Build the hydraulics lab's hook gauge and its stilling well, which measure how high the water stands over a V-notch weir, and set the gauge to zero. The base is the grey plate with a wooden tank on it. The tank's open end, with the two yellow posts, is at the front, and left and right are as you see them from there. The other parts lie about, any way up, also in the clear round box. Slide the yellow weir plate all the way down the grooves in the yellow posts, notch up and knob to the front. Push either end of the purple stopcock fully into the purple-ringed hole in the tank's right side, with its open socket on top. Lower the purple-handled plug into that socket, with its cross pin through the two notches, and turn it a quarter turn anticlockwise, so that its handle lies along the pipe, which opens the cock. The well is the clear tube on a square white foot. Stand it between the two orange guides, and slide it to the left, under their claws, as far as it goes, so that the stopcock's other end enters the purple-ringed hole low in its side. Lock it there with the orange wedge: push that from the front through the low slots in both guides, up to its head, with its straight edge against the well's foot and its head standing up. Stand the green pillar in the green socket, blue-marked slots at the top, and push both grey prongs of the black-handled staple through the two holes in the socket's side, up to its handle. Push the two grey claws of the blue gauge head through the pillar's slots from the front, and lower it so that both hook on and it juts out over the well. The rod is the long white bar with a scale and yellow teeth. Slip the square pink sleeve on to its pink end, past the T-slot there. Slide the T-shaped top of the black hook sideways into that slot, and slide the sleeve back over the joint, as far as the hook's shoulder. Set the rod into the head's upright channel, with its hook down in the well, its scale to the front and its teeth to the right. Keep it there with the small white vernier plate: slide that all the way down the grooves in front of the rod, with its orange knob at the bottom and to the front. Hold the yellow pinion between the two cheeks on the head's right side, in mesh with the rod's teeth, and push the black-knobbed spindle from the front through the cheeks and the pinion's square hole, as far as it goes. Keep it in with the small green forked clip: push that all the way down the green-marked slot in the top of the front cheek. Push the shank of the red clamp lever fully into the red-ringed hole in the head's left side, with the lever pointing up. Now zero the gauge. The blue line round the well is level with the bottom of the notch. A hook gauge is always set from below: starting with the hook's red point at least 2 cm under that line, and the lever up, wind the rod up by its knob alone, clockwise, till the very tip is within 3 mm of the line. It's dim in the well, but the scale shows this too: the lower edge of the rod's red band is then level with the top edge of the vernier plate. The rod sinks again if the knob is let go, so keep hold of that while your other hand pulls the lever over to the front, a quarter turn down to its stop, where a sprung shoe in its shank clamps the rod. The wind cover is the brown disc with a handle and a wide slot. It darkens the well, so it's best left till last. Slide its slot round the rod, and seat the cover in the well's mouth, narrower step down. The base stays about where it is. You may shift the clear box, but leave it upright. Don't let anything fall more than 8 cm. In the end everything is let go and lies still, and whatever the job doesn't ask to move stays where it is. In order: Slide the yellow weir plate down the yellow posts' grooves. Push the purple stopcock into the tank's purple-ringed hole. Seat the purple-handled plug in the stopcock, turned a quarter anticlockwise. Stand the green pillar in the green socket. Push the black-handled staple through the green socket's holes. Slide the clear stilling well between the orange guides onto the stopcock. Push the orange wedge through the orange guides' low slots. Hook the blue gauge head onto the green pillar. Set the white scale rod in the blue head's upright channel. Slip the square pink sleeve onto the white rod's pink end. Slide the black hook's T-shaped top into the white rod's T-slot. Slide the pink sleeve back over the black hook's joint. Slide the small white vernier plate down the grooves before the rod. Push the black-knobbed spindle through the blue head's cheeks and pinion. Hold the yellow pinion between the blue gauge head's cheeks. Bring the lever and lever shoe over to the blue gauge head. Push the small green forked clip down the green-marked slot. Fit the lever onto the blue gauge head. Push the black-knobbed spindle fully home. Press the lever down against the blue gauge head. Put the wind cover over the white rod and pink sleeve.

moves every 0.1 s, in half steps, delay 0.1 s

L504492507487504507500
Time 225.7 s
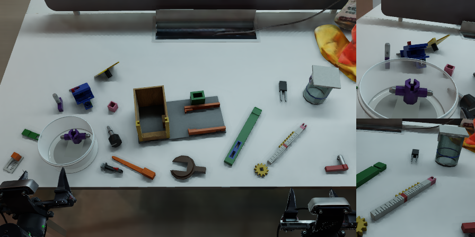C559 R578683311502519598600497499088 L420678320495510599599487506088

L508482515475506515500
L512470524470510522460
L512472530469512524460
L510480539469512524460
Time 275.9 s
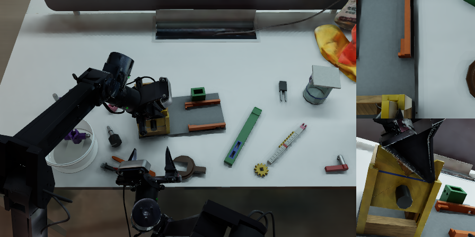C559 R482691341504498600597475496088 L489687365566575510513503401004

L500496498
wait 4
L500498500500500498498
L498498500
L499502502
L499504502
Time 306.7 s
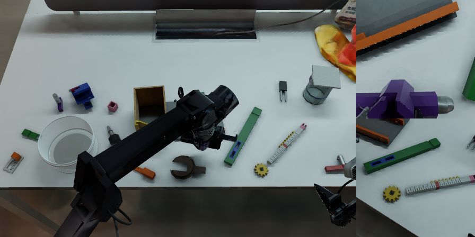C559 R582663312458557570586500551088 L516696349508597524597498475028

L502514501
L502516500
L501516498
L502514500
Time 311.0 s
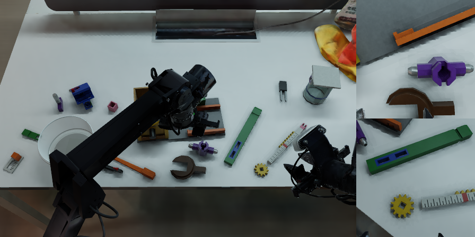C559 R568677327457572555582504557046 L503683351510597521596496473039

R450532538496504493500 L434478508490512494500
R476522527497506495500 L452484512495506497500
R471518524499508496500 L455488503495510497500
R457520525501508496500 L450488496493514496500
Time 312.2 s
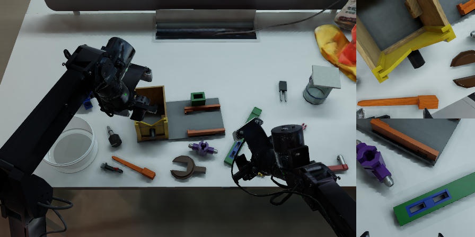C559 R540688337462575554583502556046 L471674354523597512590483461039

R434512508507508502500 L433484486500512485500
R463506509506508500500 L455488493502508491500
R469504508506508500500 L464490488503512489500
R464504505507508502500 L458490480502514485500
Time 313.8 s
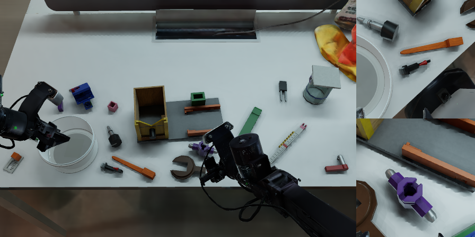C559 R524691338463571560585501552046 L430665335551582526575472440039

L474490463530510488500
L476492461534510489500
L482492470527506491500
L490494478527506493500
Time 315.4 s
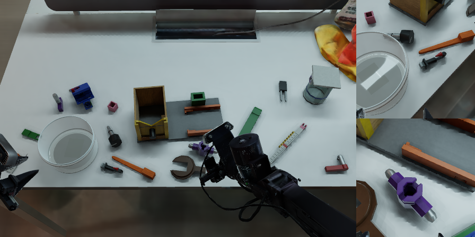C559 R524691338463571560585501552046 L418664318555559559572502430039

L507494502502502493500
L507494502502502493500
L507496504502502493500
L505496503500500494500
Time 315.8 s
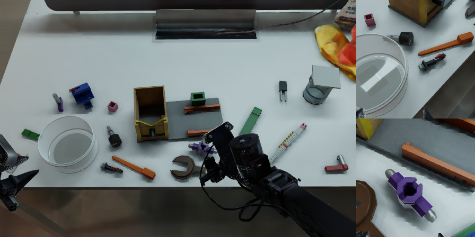C559 R524691338463571560585501552046 L418664318556558559572503430039

hold
hold
hold
R490520519
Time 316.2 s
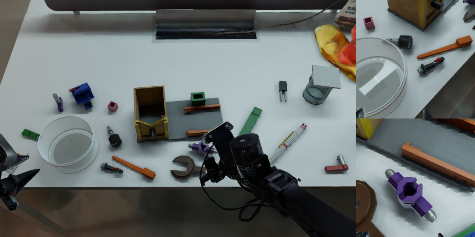C559 R524691338463571560585501552046 L419663318557557559572502430039

R482536534
R481536538
R480522536
R481514532
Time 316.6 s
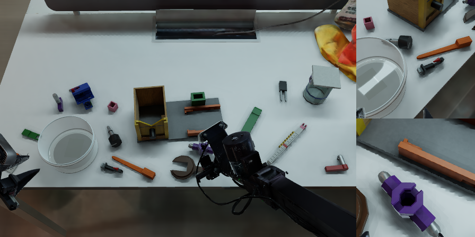C559 R521698342464572559586501552046 L419663318557557559572501430039

R484514525
R489506515
R491504513
R491504513
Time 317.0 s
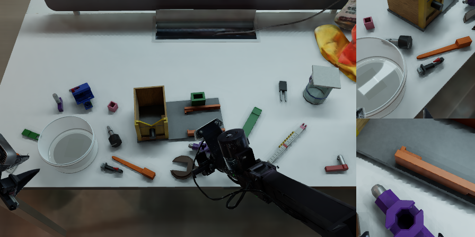C559 R519701346463572560586501552046 L419663318557557559572501430039

R489506513
R491504513
R491502513
R490504511
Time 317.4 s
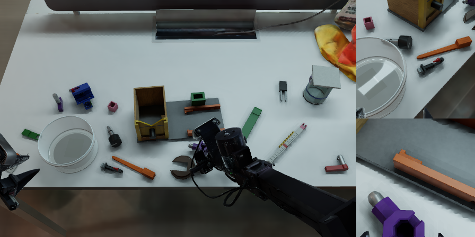C559 R518703348463571560586501552046 L419663318557557559572501430039

R492504508
R493500506
R495494505
R497492503502500500460
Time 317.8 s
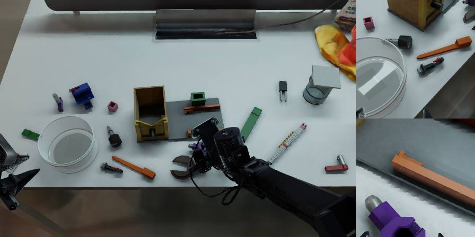C559 R518705349463571560586501552046 L419663318557557559572501430039

R497494503502500500460
R496496501500500500467
R496496501500498500472
R496498501500498500472
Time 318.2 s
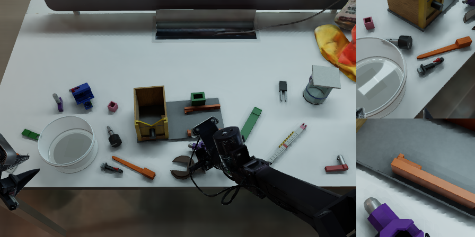C559 R518704349464571560586501551028 L419663318557557559572501430039

R498498499500498500472
hold
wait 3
R501478498 L503502520486502502462
R505458495 L504502540472506503462
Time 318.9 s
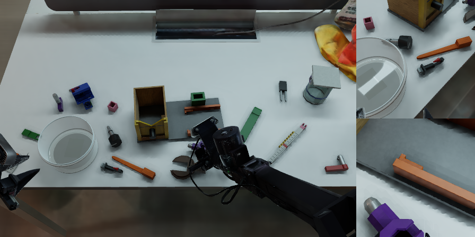C559 R517704349463572559586501552028 L419663319558557559571500430032

R506434499502496501490 L503508553463502507476
R505424505502492500490 L503514553462500512500
R507442504500492498490 L502512539472498511500
R505470530499486496490 L506514542474496513500
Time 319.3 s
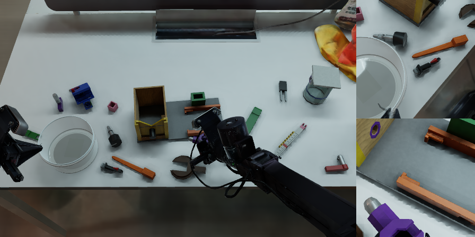C559 R518692350461570559584501554028 L421663328559568544568488428000

R502492555497480497490 L513514550473494515500
R500500564499478496490 L515516552473494515500
R494516557499478496490 L516518554476492519500
R483530554497474497490 L525518558476492520500
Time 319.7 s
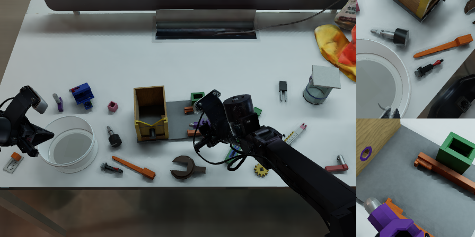C559 R518689360456571555578500563028 L425665338554578533570481431000

R483538556497474497490 L529520559478492520500
R480540544500478498490 L533522556481490521500
R473538534500482500490 L536522553485488522500
R468538527500484500490 L539520554487488522500
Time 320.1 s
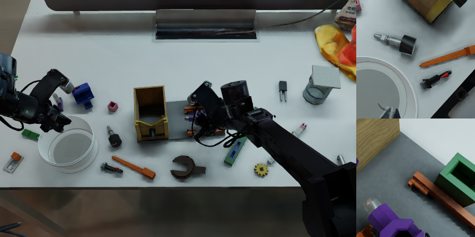C559 R514696370450572548569500573028 L433668349545586523573479435000

R479522516500490500490 L519512534492490517500
R478510503500494500490 L522514530494490516500
R473504499 L532516535494488518500
R464508497500496502490 L551520547495490520500
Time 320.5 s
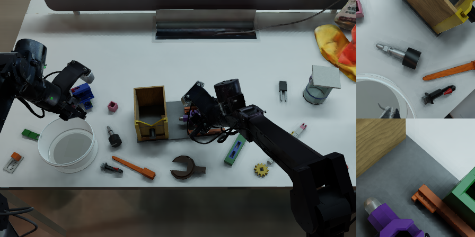C559 R510700373448573545565500576028 L440670356536591520578482440000

R479508499 L528514530498492515500
R486502502 L525512525500490516500
R486498503 L535512530502488518500
R480500501 L555520538503488520500
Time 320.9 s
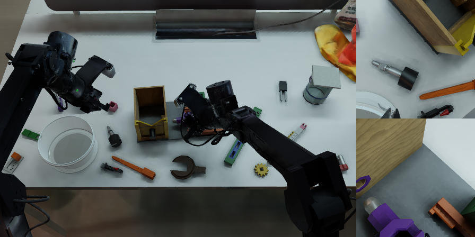C559 R506701372447573543563500578028 L449673362529594518581486443000

R484502502 L534512527502492514500
R495500503 L527510524503490514500
R503500505 L529510524506488515500
R503500503 L541514523506490515500
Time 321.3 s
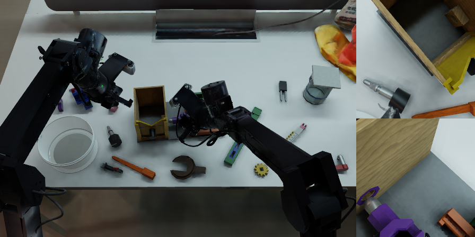C559 R503701372446572543563500578028 L459676366522596519584491446000

R503500503 L527508516505494511500
R503500503 L514504515506494509500
R503500503 L508502516506492509500
L512504515506492509500
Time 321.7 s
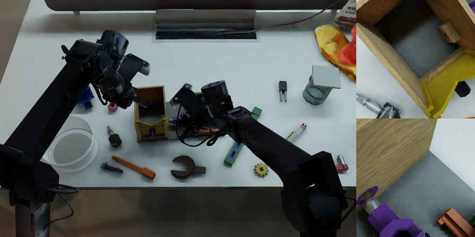C559 R503701372447572544563500578028 L466678368518596520586495448000

L514504513506494509500
L503502512506496509500
L495504512506496507500
L490510511505496505500
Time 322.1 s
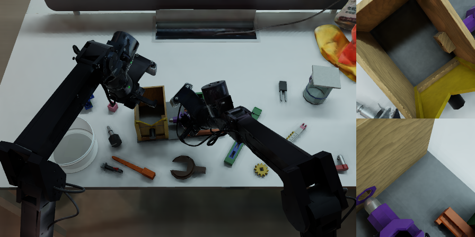C559 R503701372447572544563500577028 L469679368516596521586497450000

L490514509505498505500
L490510509505498505500
L492500510507498504500
L492494510507498504500
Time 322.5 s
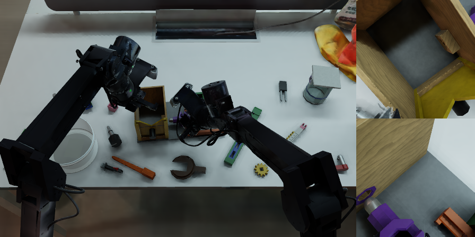C559 R503701372447572544563500577028 L469683368515597520587497450000

L490492509507498504500
L490490509507498504500
L490490509507498504500
L490490509507498504500
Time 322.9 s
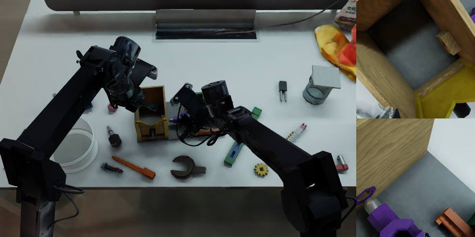C559 R503701372447572544563500577028 L469684369515597520587497450000

L490490509507498504500
L491492506505498505500
L495496503
hold
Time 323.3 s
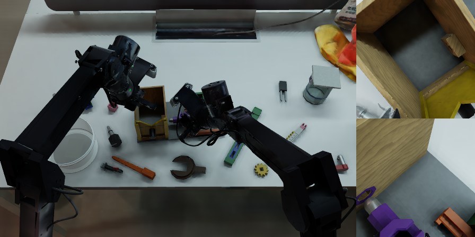C559 R503701372447572544563500577028 L468683369513596523587500451000

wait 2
L502510501
L504520501
R498502500 L504526501
R494502501 L502522501
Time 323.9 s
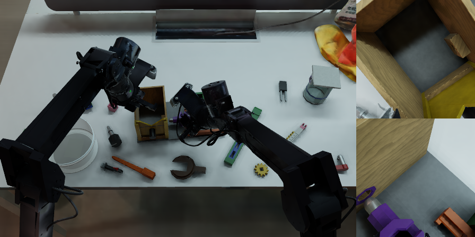C559 R503701372447572544563500577028 L468685370512597523587500451000

R490502501 L502516501
R487500497 L500516502
R489500497 L500514502
R491500496 L501514504
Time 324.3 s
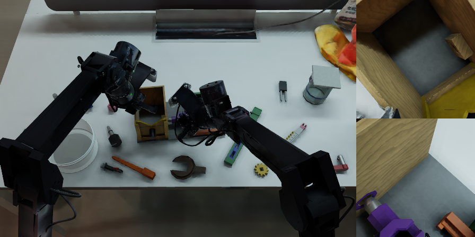C559 R502701372447572544564500577028 L468687369513596524587501451000

R491500498 L502512501
R487500497 L502512501
R484500496 L500512502
R483498496 L500512502
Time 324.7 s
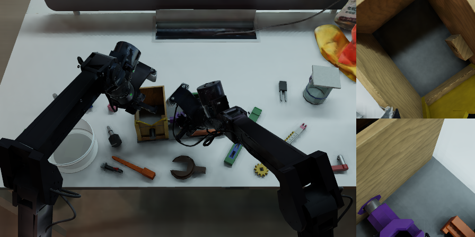C559 R501702372447573544564500577028 L468687370513596524587501451000

R483498498 L500512502
R483498498 L502512500
R483498498 L502510500
R483498498 L500510500
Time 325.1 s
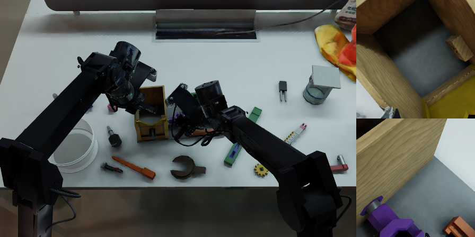C559 R500702372448573544564500577028 L468687370513596525587501451000

R485498498 L502510500
R496498499 L501510498
R496498499 L501510498
R496498499 L501510498
R496498499 L501510498
R496498499 L501510498
R496498499 L501510498
R496498499 L501510498
R496498499 L501510498
R496498499 L501510498
R496498499 L501510498
R500498498 L501510498
R502498500 L501510498
R502498500500498502518 L501510498
R500498500500498502518 L501510498
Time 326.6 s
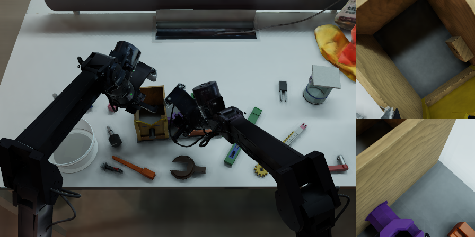C559 R499702372448573544564499577029 L468687370513596525587501451000

R502500500500498502516 L501510498
R516510498497504495500 L501510498
R518512499497504495500 L501510498
R518512499497504495500 L501510498
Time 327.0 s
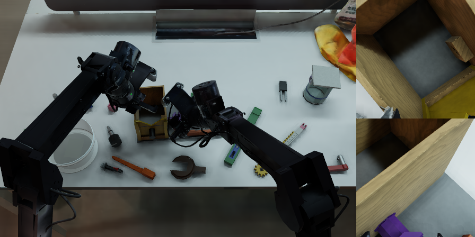C559 R497700372444570544562500579045 L468687370513596525587501451000

R516508500497504495500 L501510498
R510506499 L501510498
R504502499 L501510498
L501510498
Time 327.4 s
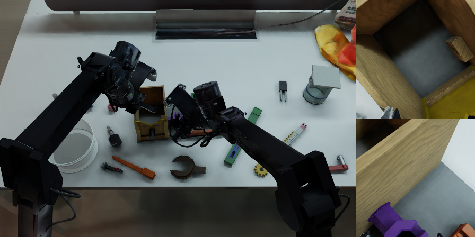C559 R499702372446572544563501577045 L468687370513596525587501451000

L501510498
L501510498
L501510498
L501510498
L501510498
L501510498
L501510498
L501510498
L501510498
L501510498
R512484491 L501488498
R522468482 L500466498
R533446483499504504485 L479450497500494500532
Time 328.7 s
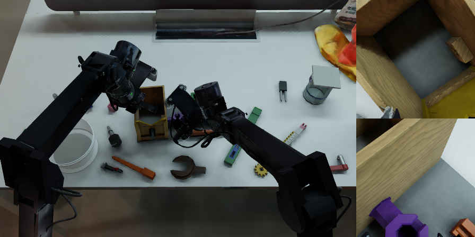C559 R500701371447573543564501577045 L469686371513596524587501451000

R534436489497506511485 L456438497503486497532
R529440499490510517490 L432452501508478498523
R523446509487512522500 L419464504512472497505
R516456513487512522500 L429476506512474497500
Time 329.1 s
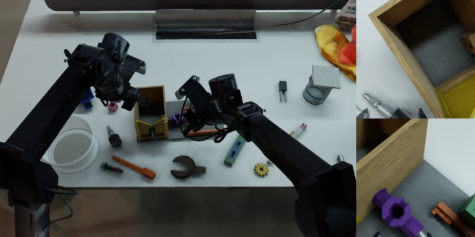C559 R506689370445570545567506574030 L460681370511596526591501459032

R514448513487514524500 L433482511514474497500
R516442513486514526500 L429484512516472498500
R516444513487512524500 L435484510514474498500
R518444512487512524500 L432486515514474498500
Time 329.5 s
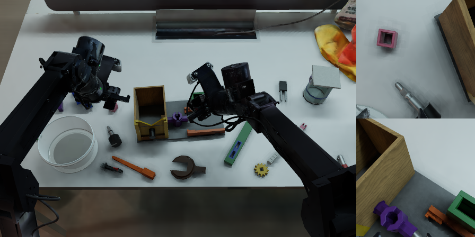C559 R510680373440566546572520566030 L447682371506595532597502475032

R519444510486512524500 L427490514516472498500
R518446508487512524500 L433490513514474498500
R520442505487512524500 L434490517516474498500
R519440503486512526500 L430494518516474498500
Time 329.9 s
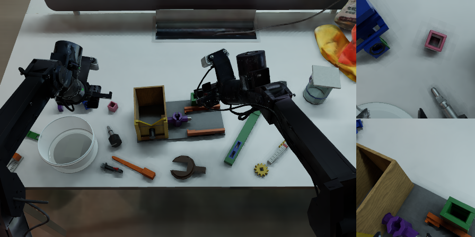C559 R514671375436561547574534558030 L434684373501593538600503492032

R519440503487510524500 L434496517516474498500
R521440503487510524500 L429494520516474500500
R523440500486508524500 L429496522516474500500
R523440500486508524500 L429496522516474500500
